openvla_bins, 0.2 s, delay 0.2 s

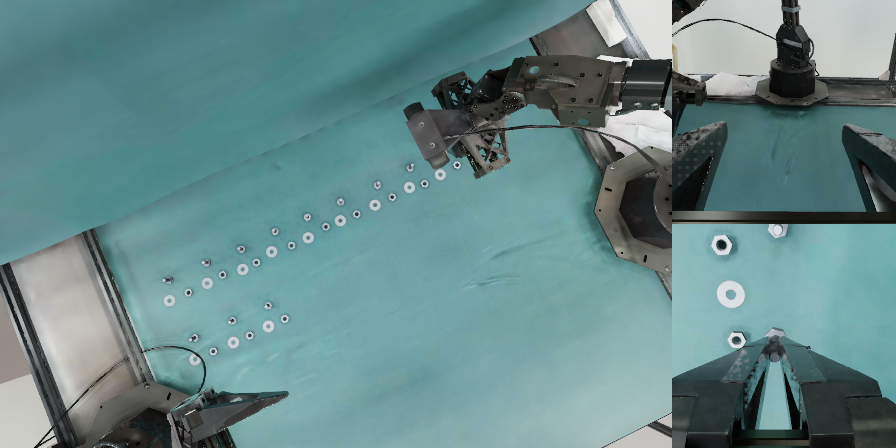R 187 -131 711, -16 18 97, -42 -90 9, 3. L -45 209 434, 89 -45 2, 45 89 -10, 62. Camera 760, 0 -11 -99

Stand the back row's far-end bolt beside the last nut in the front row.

98 157 122 127 129 136 0 128 128 128 128 128 128 255
